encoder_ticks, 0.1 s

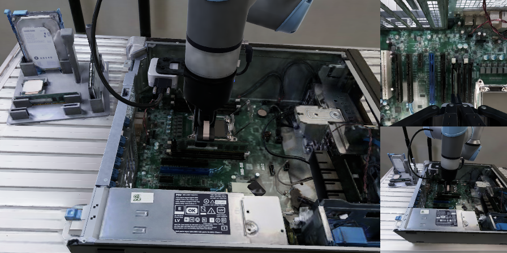R joints 61 -91 134 -134 -90 -118, 399 -68 71, 0 0 -100, -100 4 0, 3. Camera 764 -118 497, -68 5 -73, 2 100 5
2739,1016,3577,521,1029,711,3

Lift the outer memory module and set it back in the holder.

2732,1020,3580,515,1029,704,0
